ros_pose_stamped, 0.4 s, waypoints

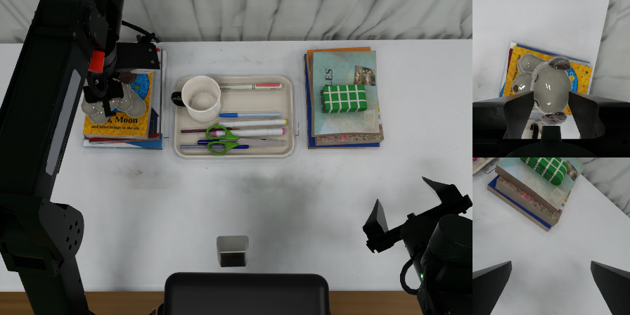R 286 -270 131, 76 -1 -65, 40 -78 48, 83. L 477 270 179, 17 29 -94, 95 22 24, 43. Camera 156 9 843, 26 2 -97, 2 -100 -1
right_pose: {position: {x: 0.2863, y: -0.2701, z: 0.1311}, orientation: {x: 0.858, y: 0.297, z: 0.394, w: 0.141}}
right_gripper: {position: 0.0831}
left_pose: {position: {x: 0.4770, y: 0.2696, z: 0.1791}, orientation: {x: -0.601, y: -0.781, z: -0.170, w: 0.022}}
left_gripper: {position: 0.0426}

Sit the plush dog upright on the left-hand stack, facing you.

right_pose: {position: {x: 0.2876, y: -0.2772, z: 0.1340}, orientation: {x: 0.858, y: 0.289, z: 0.394, w: 0.156}}
right_gripper: {position: 0.0838}
left_pose: {position: {x: 0.4780, y: 0.2768, z: 0.1711}, orientation: {x: -0.600, y: -0.778, z: -0.185, w: 0.029}}
left_gripper: {position: 0.0000}
